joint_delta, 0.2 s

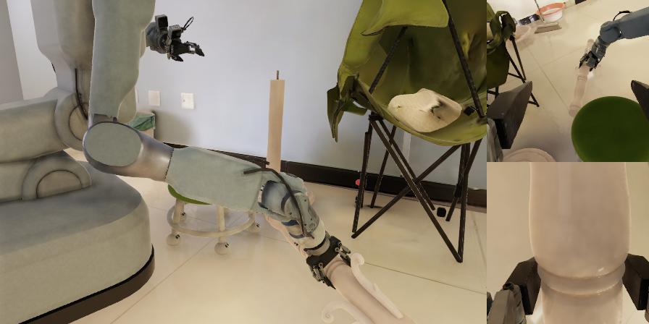R joints -79 71 60 76 -70 13 -36, 344 -580 68, 54 -22 -81, 77 -25 58, 60. L joints 46 -34 -23 -109 -41 13 79, 366 100 583, -2 -96 -29, -97 8 -21, 84. Camera -324 -976 591, 62 72 -29, 76 -65 1

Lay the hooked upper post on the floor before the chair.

R508497493476490499518460 L500500500500500500500499
